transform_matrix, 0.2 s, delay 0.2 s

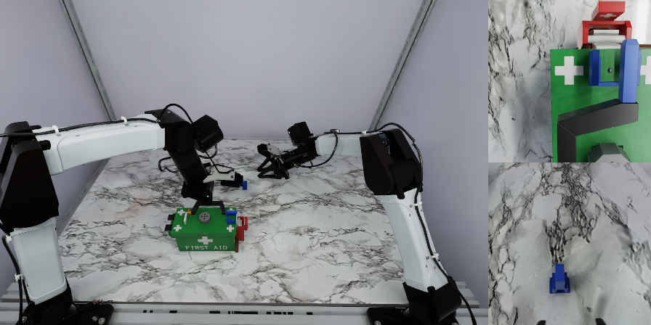R 448 -64 71, -2 86 -51, 100 5 4, 27. L 252 92 144, 0 -26 -97, -100 -2 1, 9. Camera -175 -1 643, 76 0 -65, 1 -100 1
right matrix: -0.060 0.998 -0.019 0.448 0.510 0.047 0.859 -0.064 0.858 0.042 -0.512 0.071; gripper: 0.027
left matrix: 0.022 -1.000 -0.004 0.252 -0.965 -0.020 -0.261 0.092 0.261 0.010 -0.965 0.144; gripper: 0.009

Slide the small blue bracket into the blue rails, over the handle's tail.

right matrix: -0.048 0.995 -0.087 0.445 0.502 0.099 0.859 -0.057 0.864 -0.003 -0.504 0.058
left matrix: 0.018 -1.000 -0.001 0.253 -0.964 -0.017 -0.267 0.092 0.267 0.005 -0.964 0.145; gripper: 0.000
